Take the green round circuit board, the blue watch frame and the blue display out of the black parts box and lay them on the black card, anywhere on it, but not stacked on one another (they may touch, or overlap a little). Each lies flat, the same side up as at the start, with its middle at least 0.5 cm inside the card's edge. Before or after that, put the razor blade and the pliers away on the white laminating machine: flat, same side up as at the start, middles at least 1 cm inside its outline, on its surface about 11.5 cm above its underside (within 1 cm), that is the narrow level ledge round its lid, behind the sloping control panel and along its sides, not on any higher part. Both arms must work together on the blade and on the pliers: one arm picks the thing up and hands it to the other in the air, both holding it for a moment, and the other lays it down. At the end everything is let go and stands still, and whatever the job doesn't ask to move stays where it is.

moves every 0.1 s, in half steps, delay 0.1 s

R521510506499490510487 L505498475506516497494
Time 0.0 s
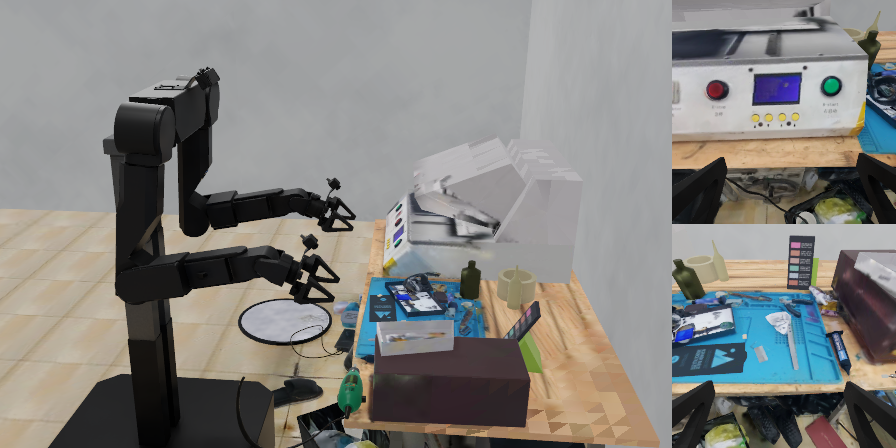C521 R501682632593536489488501401099e381680635 L514683749592538491490499400099e396681772

R541518510498482520487 L513496450509532493494
R573522506495472529473 L521496431515544490488
R587530507494466535480 L528496423517550488492
R591538506492466537469 L529496416517554488487
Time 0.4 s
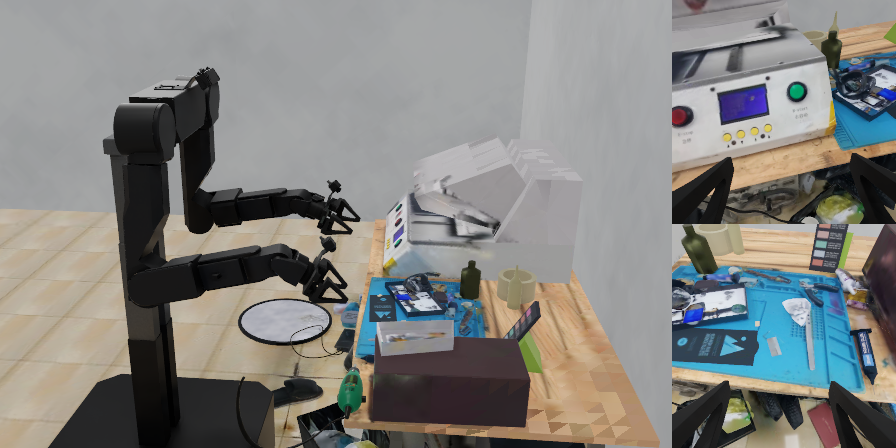C521 R509687636585552503503499400069e392679629 L516682738590534472467508406087e401679778

R587544507492466539480 L528502421519554490492
R575550504494470537475 L530502420519554490488
R564554497496476533487 L530502420519552490492
R535564492498488520494 L530500420517552490487
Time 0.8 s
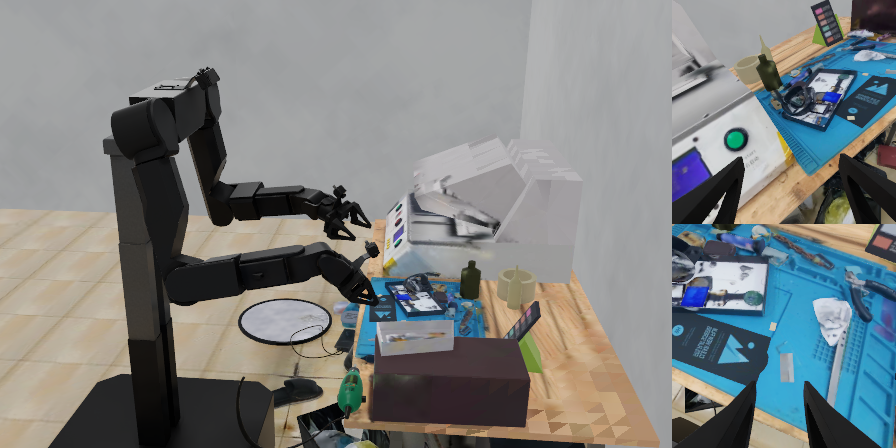C521 R525694639567572519528499404032e415672620 L520681720575532442435523428070e418674786

R513568491499498510500 L528502421519552490492
R493550491499500506500 L530506426521550490488
R493526493 L530504426521550490492
R497508494 L530506426521550492487
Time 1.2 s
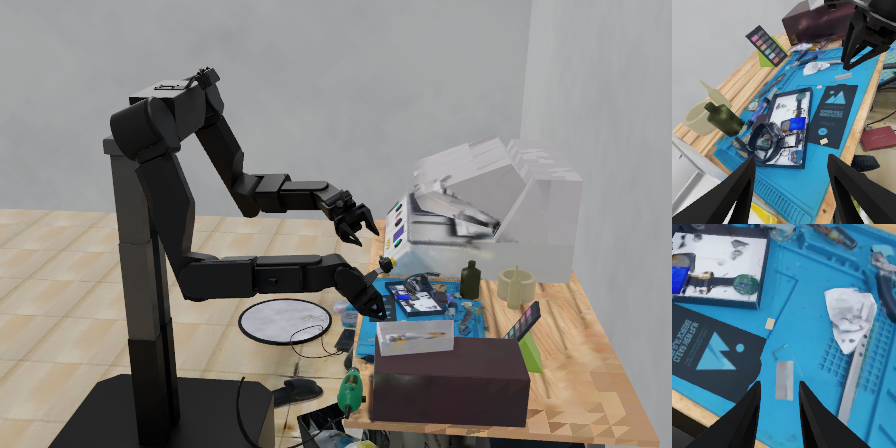C521 R529703639561577521531501405028e422669618 L524679702551534421415537462053e440666787

R495506494 L532504424519552492491
R495506494 L529504430517544492490
R495506494 L523504437516536496495
R495506494 L510510467508520499500
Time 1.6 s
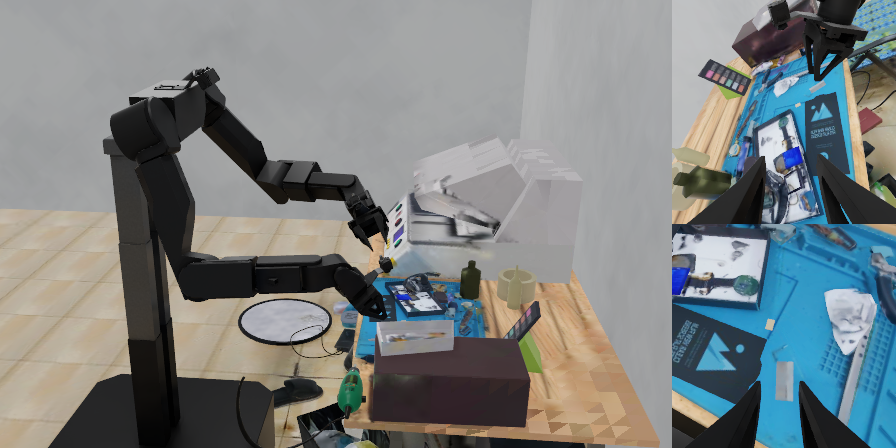C521 R529703639561576521531501405028e422669618 L529678687524541412412548498037e462653781

R495506494 L507512491
R498506496 L498514504
R498504498 L498510504
L498510504
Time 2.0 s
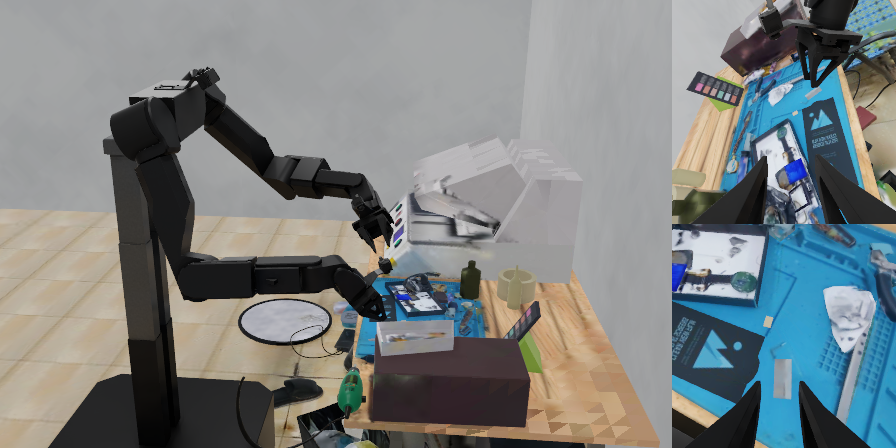C521 R529704639561577520531500405028e422669618 L530678683520543412413549504036e467649778

L498510504
L498508504
L498506502
hold
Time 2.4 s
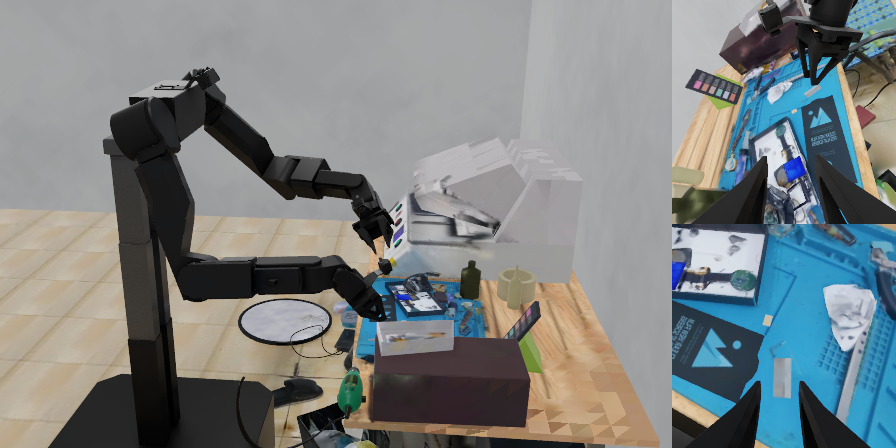C521 R528704638561577520531500405028e422669618 L530678684520543412412548504036e467649778

hold
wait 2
R500512498
R500520498500502500500
R498528496
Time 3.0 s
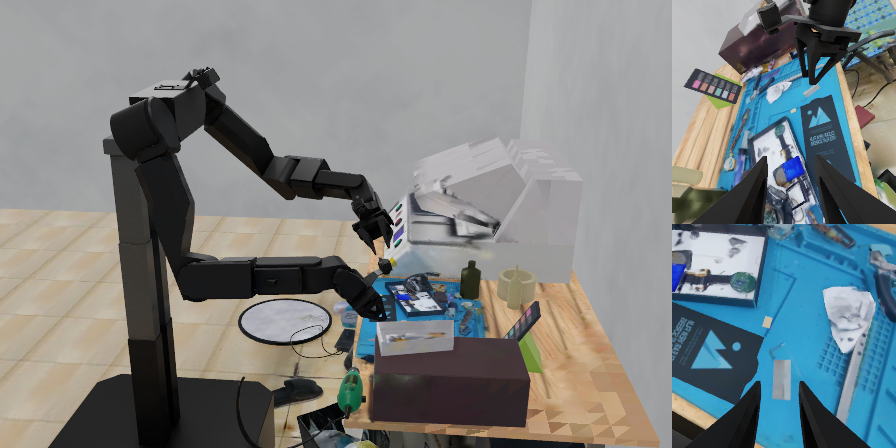C521 R529704638562576520531500405028e422669618 L530679684520544412412548504036e467649778

R498524500
R498514502
R500512502
R500514504
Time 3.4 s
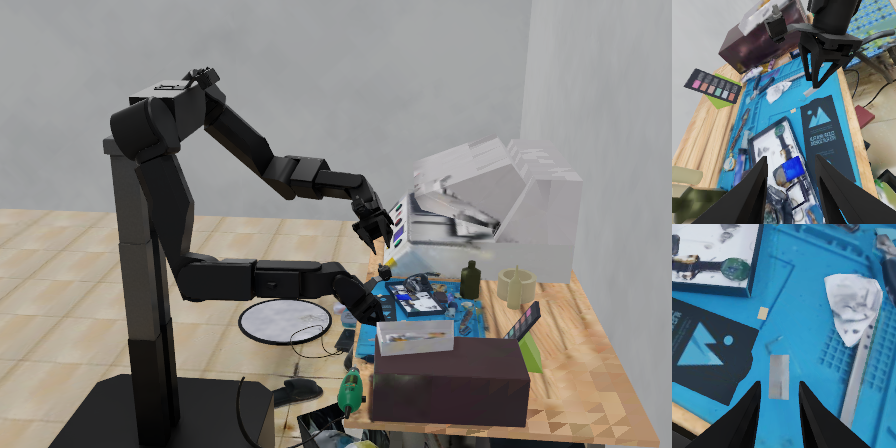C521 R528708638561577520531500405028e421669618 L530679684520544412412548504036e467649778

R500520504
R500518504
R500512504
R501504506
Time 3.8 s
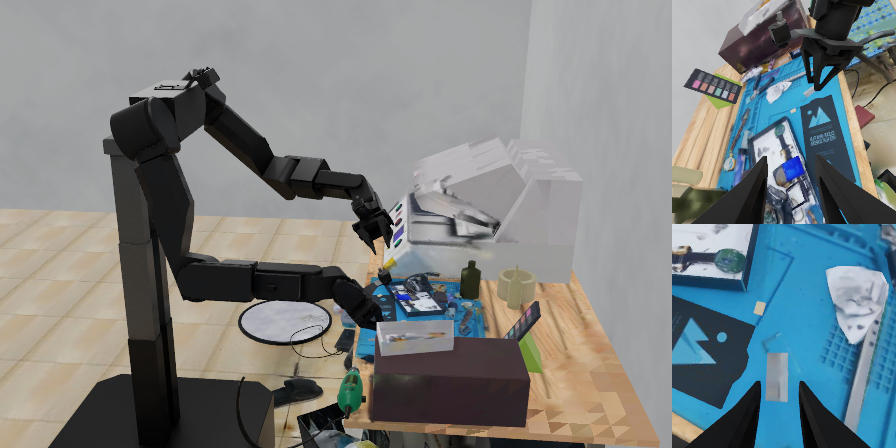C521 R528710637561577519531500405028e421669618 L530679684520544412412548504036e467649778

R501504506
R501504506
R501504506
R501504506
R501504506
R500504504
R500504504500502502479
R500504504500502502479
R501502510502498500490
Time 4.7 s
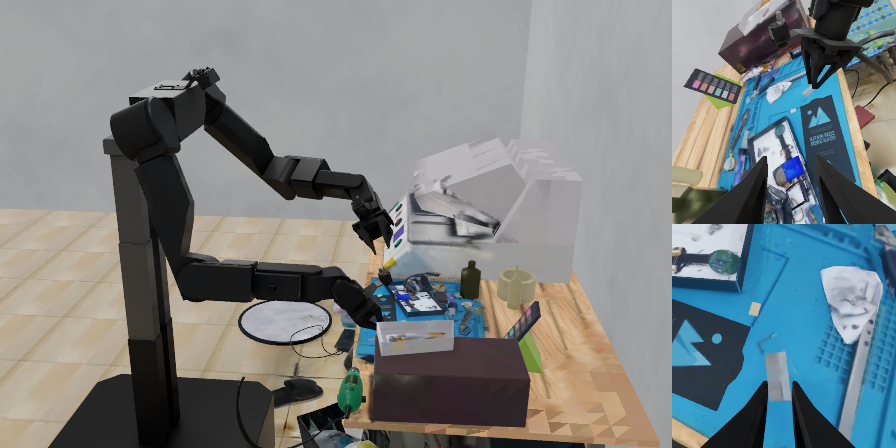C521 R529710636562576518529499404017e421669618 L530679684520544412412548504036e467649778

R501502510502498500493
R499502508502500502493
R499502506502500502493
R505478508502500496490
R509456509501500490490
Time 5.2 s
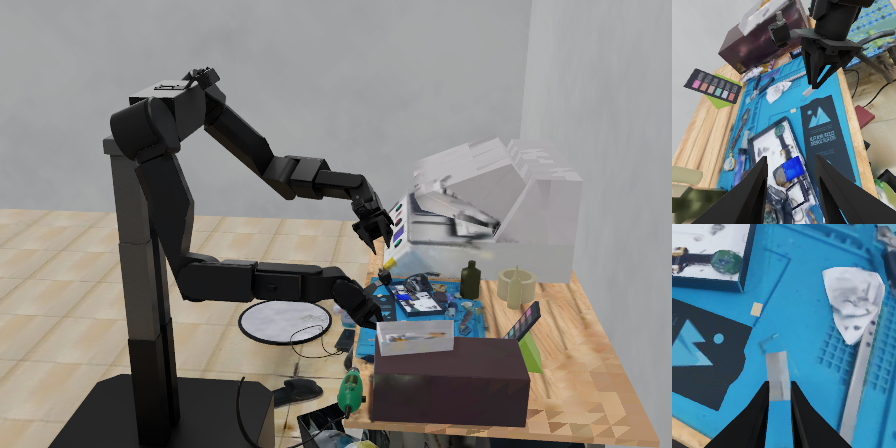C521 R529710637562576519530499405016e421669618 L530679684520544412412548504036e467649778

R513440525496482482490
R513432543491464477490
R513436543485456477490
R515438529481454478490
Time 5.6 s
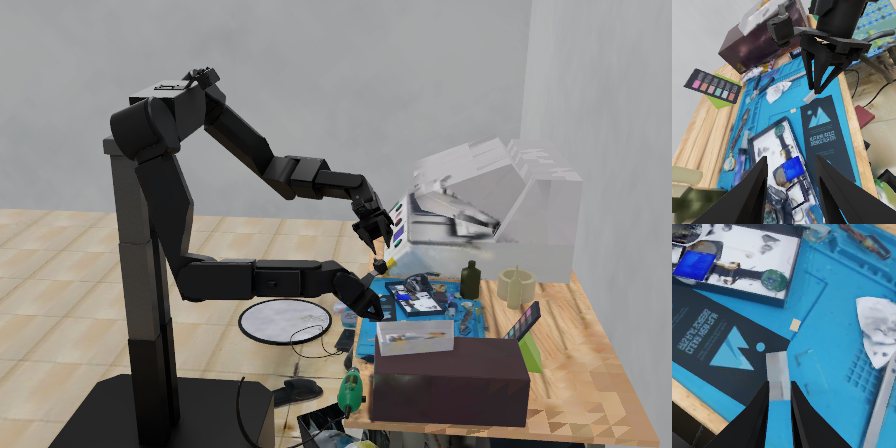C521 R528706645562573528546495412016e422668616 L530679684520544412412548504036e467649778

R521432530481454476490
R520436536483452476490
R515444541483452478490
R514448535482454480490
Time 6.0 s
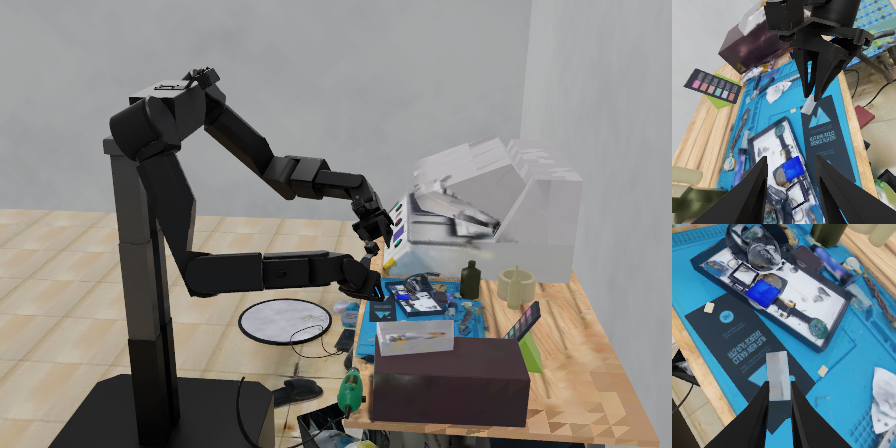C521 R529698656558569543573479435016e429662611 L530679684520544412412548504036e467649778

R516446534482452480490
R516450534484452480490
R516452534484454480490
R512456533482454480490
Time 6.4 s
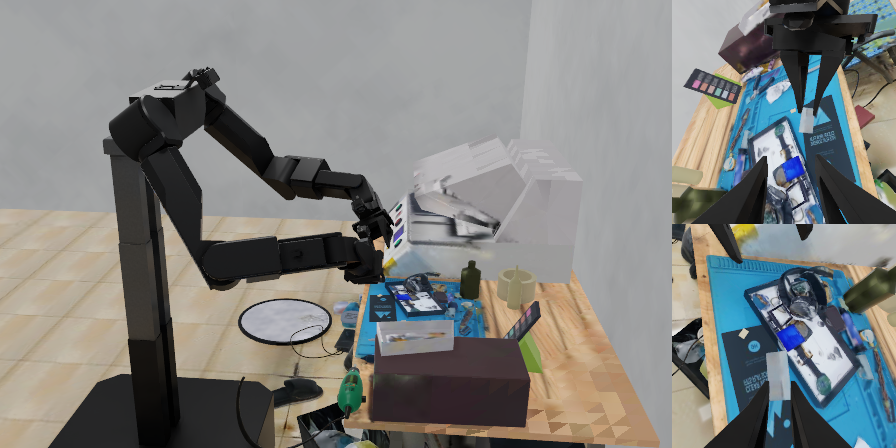C521 R529692666550567555587466464016e438654608 L530679684520544412412548504036e467649778

R511460527484462484490
R512462519488470485490
R511474505493484491490
R507484493496496496490
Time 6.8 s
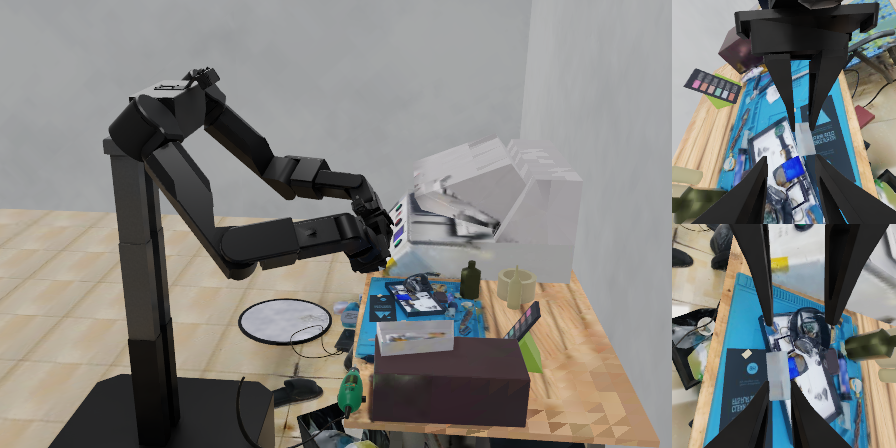C521 R530686675539568562589454495016e448645607 L530679684520544412412548504036e467649778

R507488489
R507486491
R507484493
R507482493
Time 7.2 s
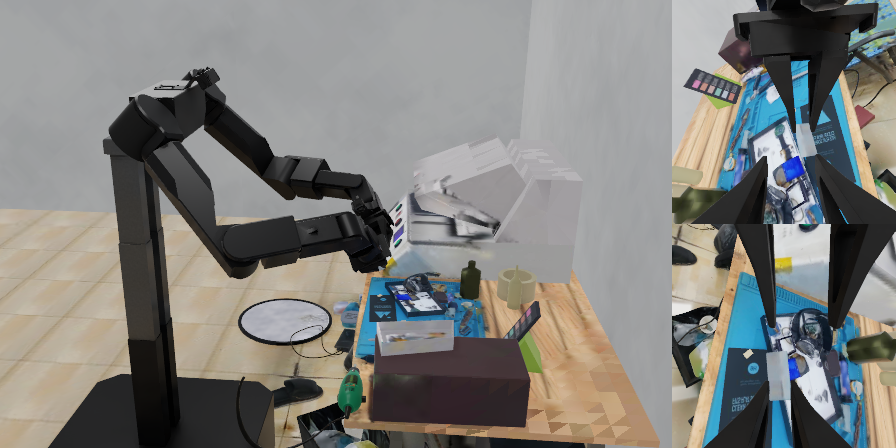C521 R530687675538569562589455496016e449644607 L530679684520544412412548504036e467649778

R507482493
R505488493
R502492498
R500494502
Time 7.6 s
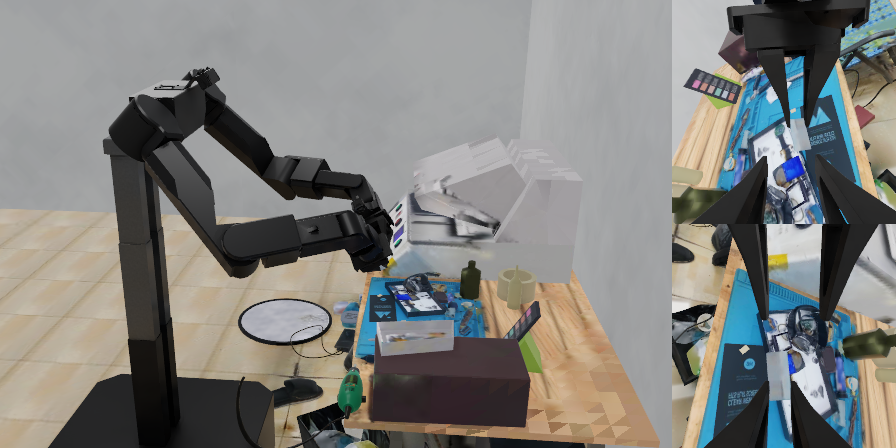C521 R531686673539569562589454496016e449643607 L530679684520544412412548504036e467649778

R500496502
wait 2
L499512490498494500500
L498526482494488503500
L489536469492490505500
L488532461492490503500
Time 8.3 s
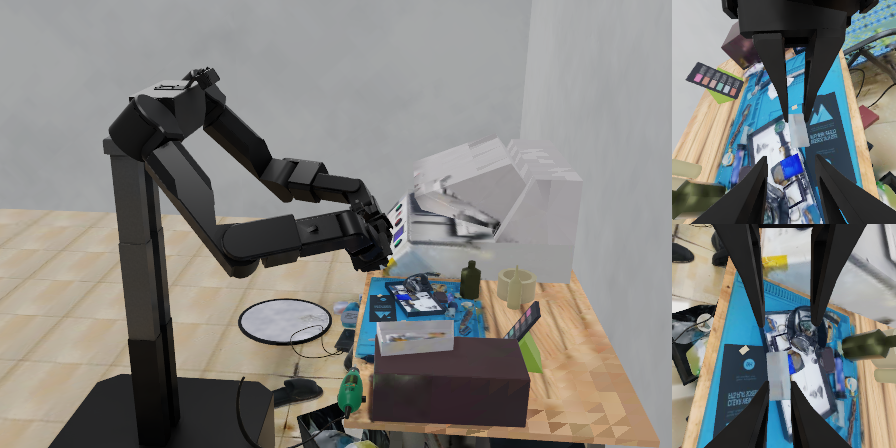C521 R531685673539569562589454496016e449643607 L530683683524543413412547499036e465651777

L498518464494494501500
L500512468
L506504479
L502496486
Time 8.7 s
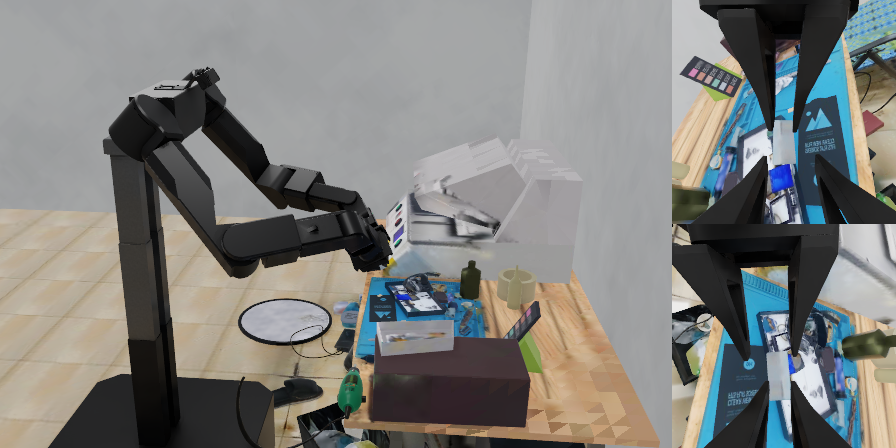C521 R531685673539569562589454496016e449643607 L529688678527541413411546494036e463655773

L503490490
L503488490
L503488490
L503488490
L503490492
L503490494
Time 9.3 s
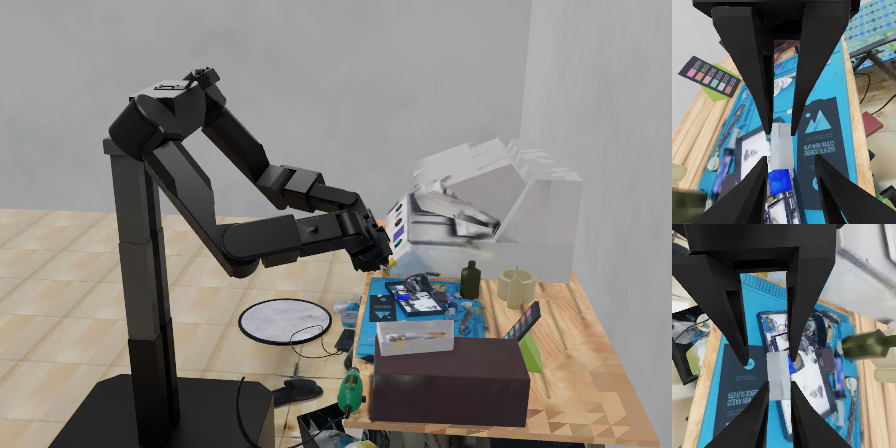C521 R531685673539569562588454496016e449643607 L529688677527540412411546494036e463655772

L502496498
hold
hold
hold
L500500498500500500472
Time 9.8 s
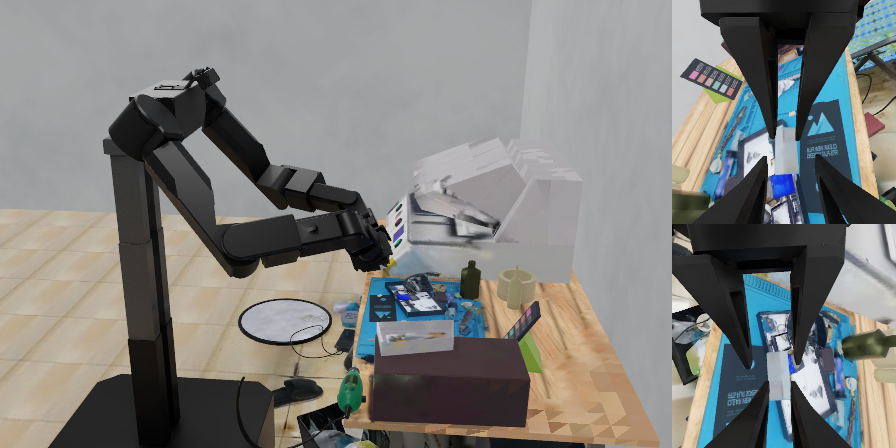C521 R531685673539569562588454496015e449643607 L530687677527540412411546494036e464655771

L500500498500500500472
L500500500500500500486
L500500500500502500493
L498500500500502500493
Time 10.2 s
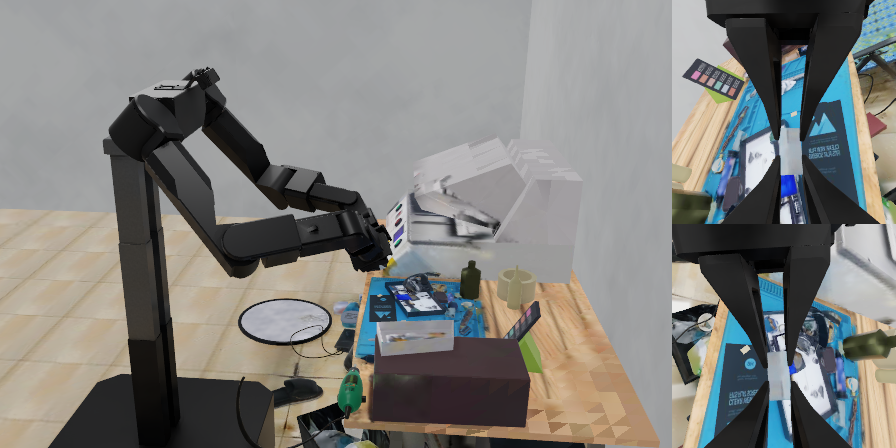C521 R530685673538569562589454497015e449643607 L530687677528540412412547493015e464655771

L500502500502500500493
hold
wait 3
R500500502500500500515
R500500502500500500515
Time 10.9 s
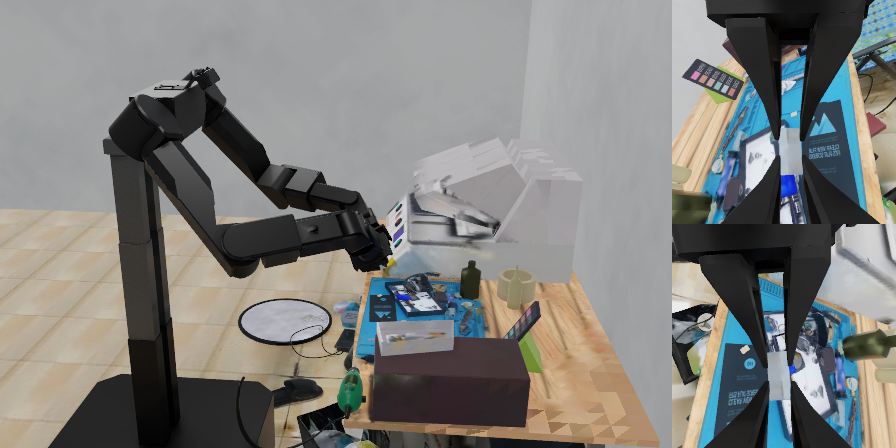C521 R531685673538569562589454496016e449643607 L530687677527540412412547494015e464655771

R500500502500500500512
hold
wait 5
R489484487
R481466470
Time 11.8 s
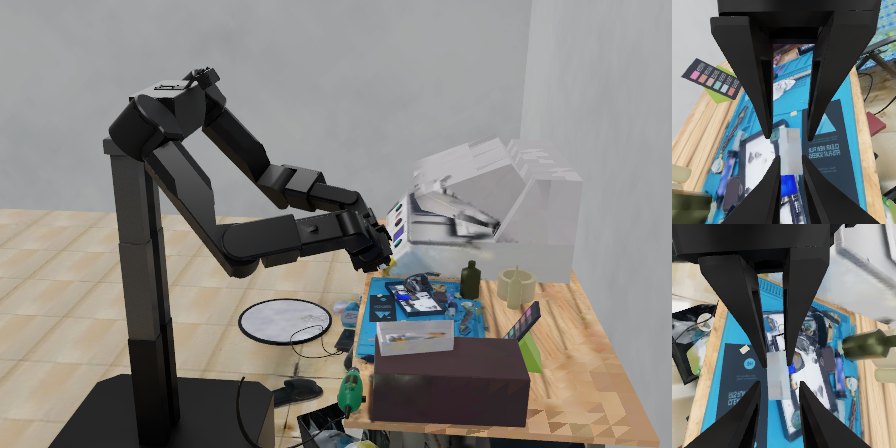C521 R530685673538569562589454497029e448643606 L530687677527540413412547494015e464655771

R492466447506514501500 L503490524496486504490
R504484427509530505500 L503482548493474509490
R513512432513542509500 L501468578485460512490
R517530438515550512500 L507468604488448515490
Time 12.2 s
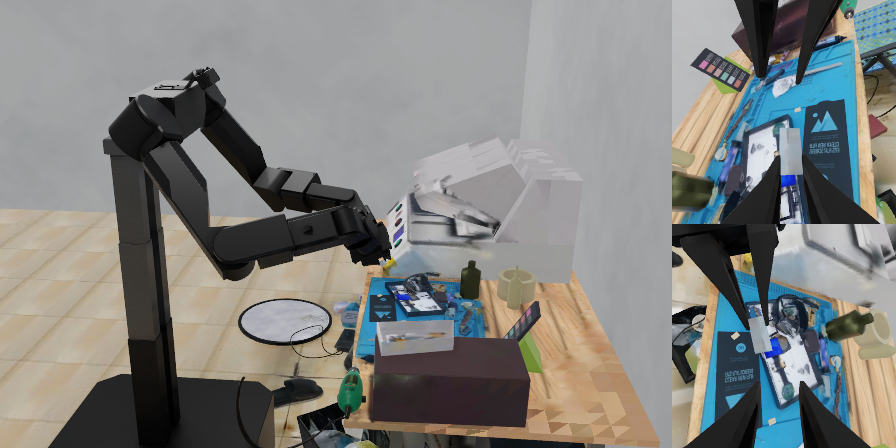C521 R532678664546567559587455483029e444644602 L531685681536540416411541482015e459659773

R524534439518552514500 L508458608485448514490
R528534445520552514500 L509450598483450510490
R527538453522550516500 L515456599485448510490
R525540457522550516500 L517462601485448512490
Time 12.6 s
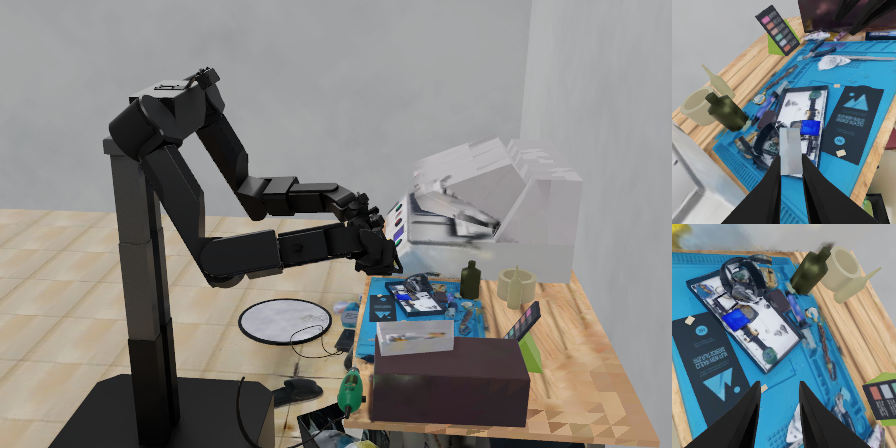C521 R539680650562564545576463447029e437651604 L533680702561540432421528446015e443668779

R527542453522550514500 L523472602485450514490
R527542455522550514500 L529474601485452512490
R525546453520550516500 L538482605485452512490
R525544457522550516500 L542490606485454512490
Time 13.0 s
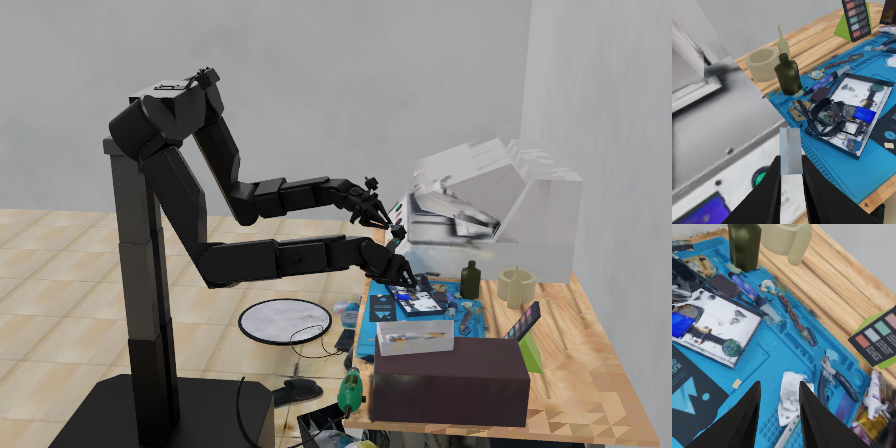C521 R547683637572564527552475418029e436656609 L540675724578543455444516418015e434673778

R525544455522550516500 L542496604485454514490
R527542457522550516500 L546500606488452515490
R529538457520550514505 L554506591489460513490
R536530460519550512505 L560508572491468509490
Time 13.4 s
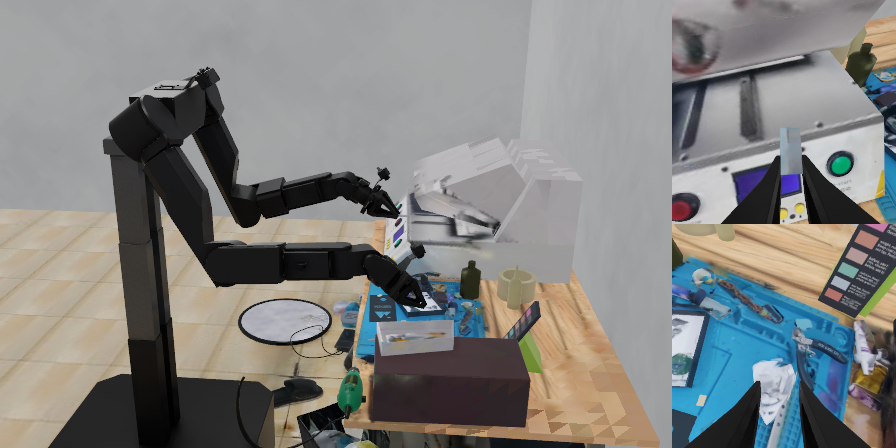C521 R551689627573568510523489403029e438659616 L546675742585548476470505405015e433674776

R533544468515536510500 L562524548495482507490
R527562475511522509500 L559538526498494504490
R514578482505512510500 L540538516
R505582491503504510500 L522532514
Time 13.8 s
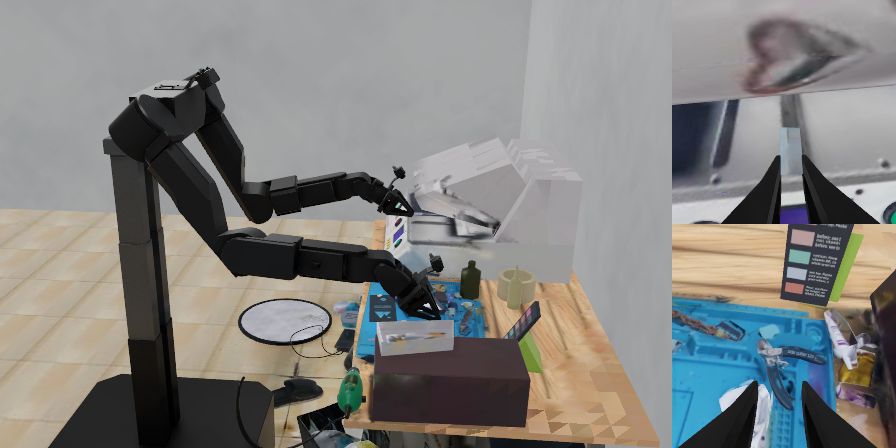C521 R560695617572569496495499400033e447654621 L559678752586549486484499401015e442670773

R497560506503500510500 L511522513
R493536511503500510500 L509518513
R498516516 L507510511
R498512516 L503510512
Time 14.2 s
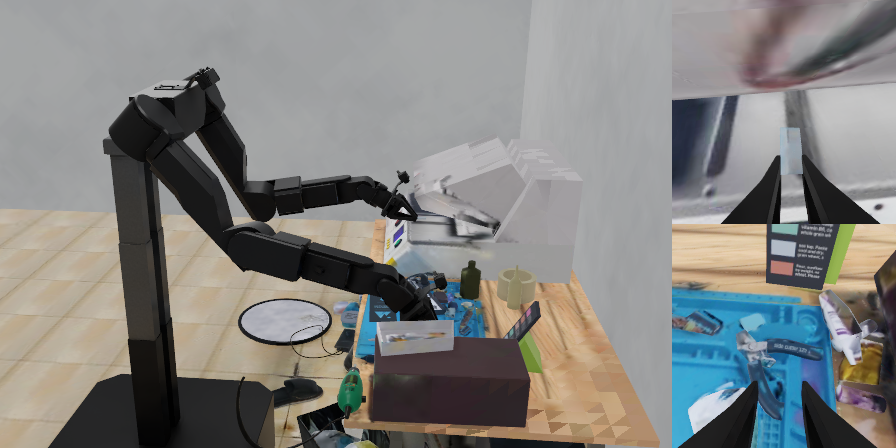C521 R560702614570571495493500400033e450651621 L561681752586549486485499401015e444669773

R500510516 L501510512
R500510516 L501510512
R499508512 L501510512
R499504506 L501510512
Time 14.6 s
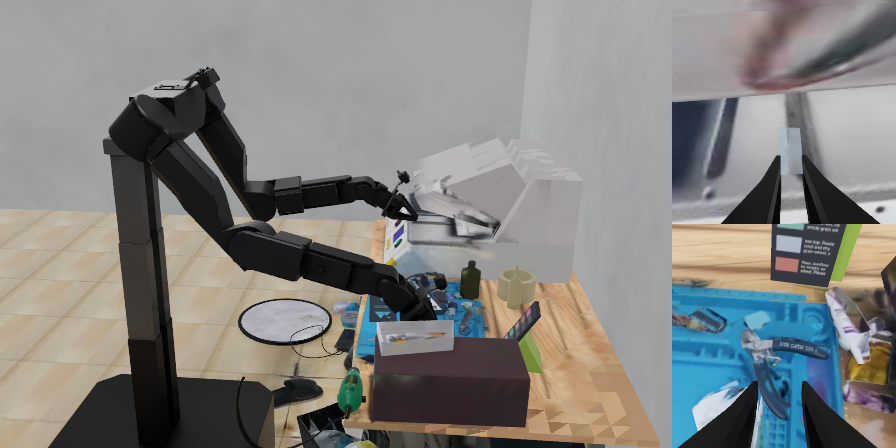C521 R560703616569572496493500400033e451651621 L561681752586549486485499401015e444669773

L499510510
L499508506
L499508506
L499506506
L498506504
L498504504
R498512498500500500506 L498504504500500502519
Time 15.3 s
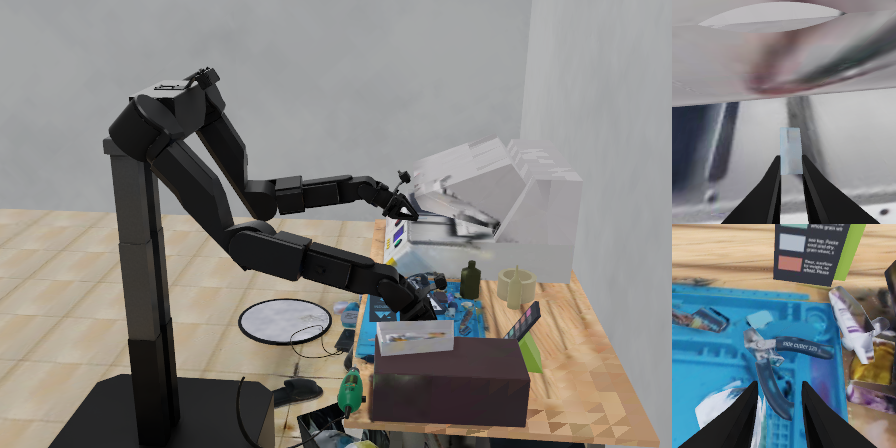C521 R560703616569572496493500400033e451651622 L562681753586549486484500401015e445669774

R494522497500500500506 L498504502500500500519
R490528497 L498504504500500500515
R490526499 L498504502
R488526501 L476488505
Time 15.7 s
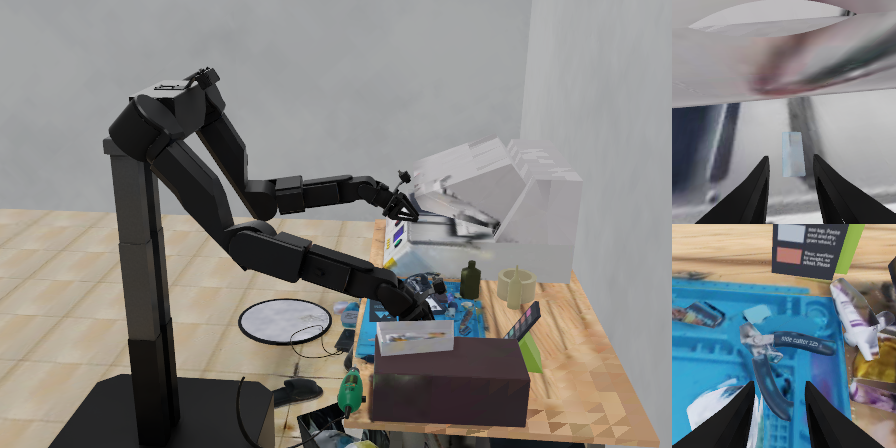C521 R560706616569572496493501400038e451651622 L562681753586549486484500401033e444669774

R486528504 L456474507
R490520503 L444462506
R490518505 L450448501497502494500
R490514505 L474448497497502490500
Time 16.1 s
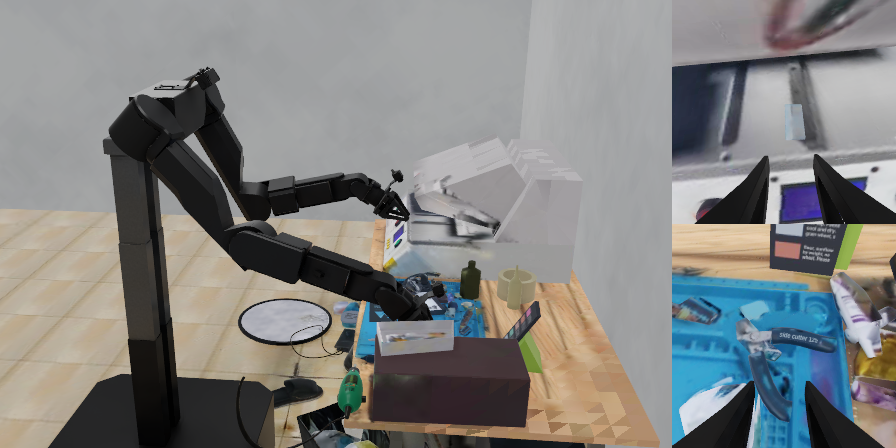C521 R559708615570571495493500400038e451651622 L554681755583554487484500401033e439671775

R492514505 L495450494499500488500
R492512505 L501468494497500492500
R492512505 L501472490497502492500
R494510503 L503472492499502492500
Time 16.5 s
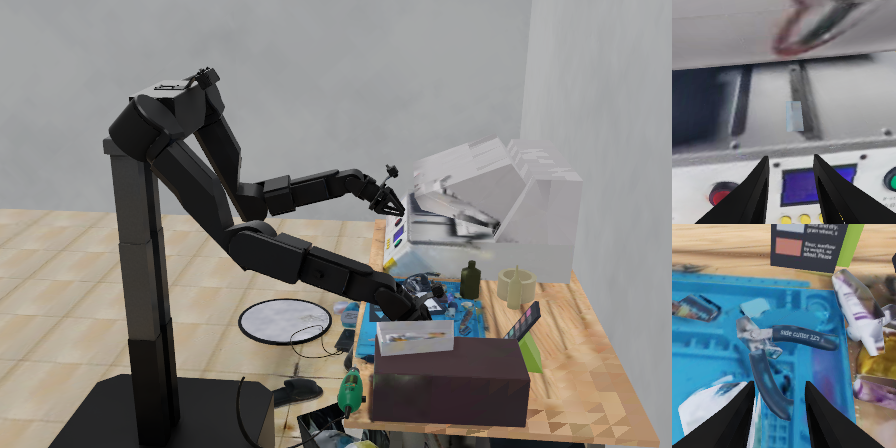C521 R559708616570572496493500400038e451651622 L552678756584553487485500401033e437672776

L503474492497502492500
L501480492497502494500
L501488494
L502492496
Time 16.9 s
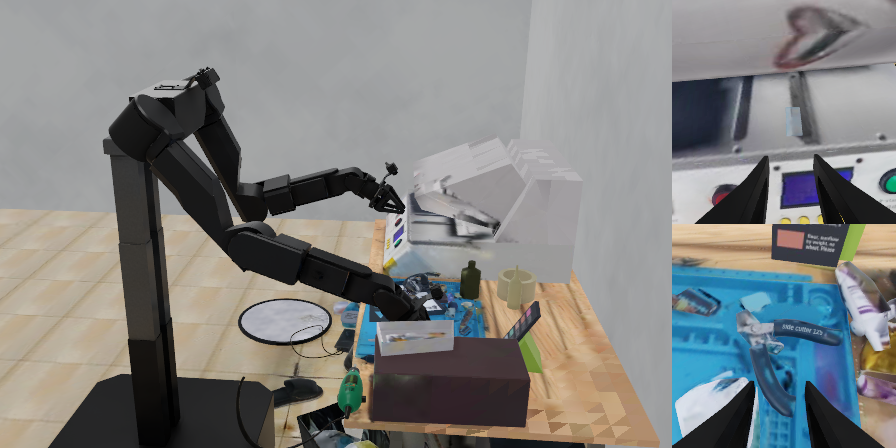C521 R558709616569572496493500400038e450652622 L552675756585551487485500401033e437672776

L500496496
L500496498
hold
hold
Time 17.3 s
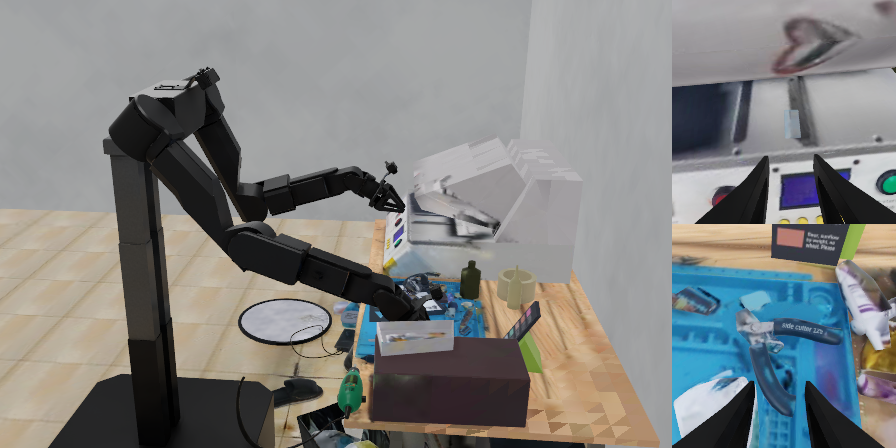C521 R558710616569572496493500400038e450652622 L552675755585551487484500401033e437672776

hold
R500498500500500500462
R500498500500500500462
R502498500500500500473
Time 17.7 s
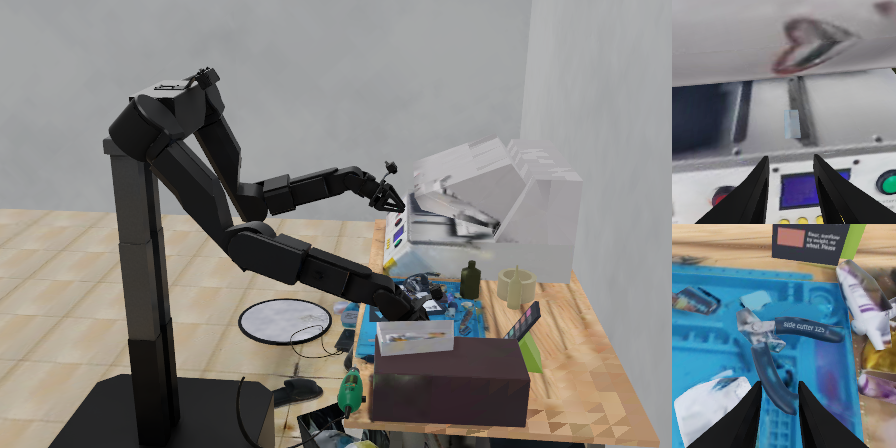C521 R558710616569572496493500400027e450652622 L552675755585551486484500401033e437672776

R502496500500500498473
R502498500500500500473
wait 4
R508480497498500496490 L491500475500508500500
R518462496497500492490 L481500452500518500500
R509434511497498488490 L467502423500530500500
R497416525499500488490 L458510406502536502500
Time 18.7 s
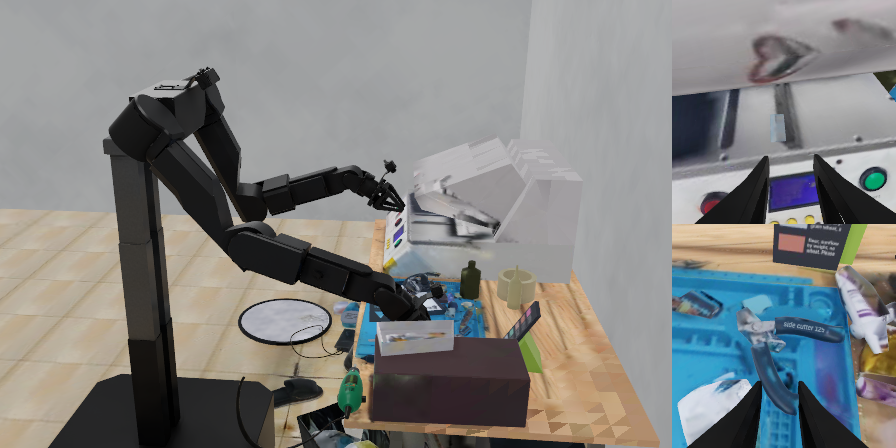C521 R559707616569572495494500400027e449653622 L550673750584549479476499403033e437672776

R475412549498500486490 L455512400502538502500
R459418567501498490490 L455506400502538500500
R464430576503474490490 L457508400502538500500
R473440565501454490490 L457512398500540502500
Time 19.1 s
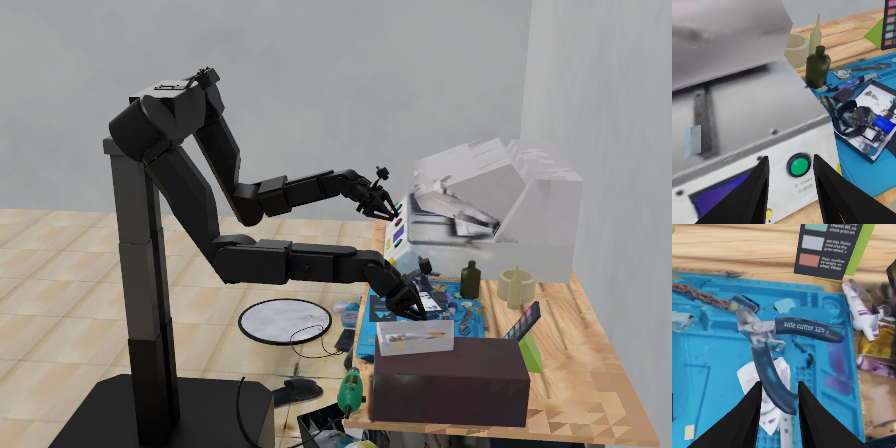C521 R552696627570572498498499400027e440661624 L542673730576549457451500413033e436673776

R469458544499452494490 L463518397502542502500
R463466526496454496490 L469520401502544502500
R455482533496452500490 L477526402502546504505
R455484545498450500490 L484530405502548504505
